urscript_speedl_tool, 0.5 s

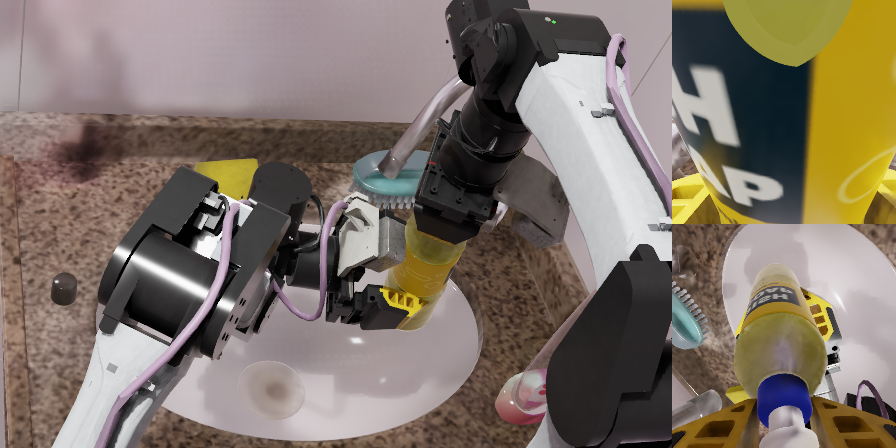R 265 647 649, 4 97 24, -25 24 -94, 25. L 285 783 684, 100 2 3, 3 25 -97, 53. Camera 856, 18 72 67, 97 -25 0

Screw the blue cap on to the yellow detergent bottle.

speedl(in_tool([-0.002, 0.002, 0.004, -0.01, -0.01, -0.01]), a=5) # right
rq_move(193) # right
speedl(in_tool([0.007, 0.001, 0.001, -0.01, 0.01, 0.01]), a=5) # left
rq_move(153) # left
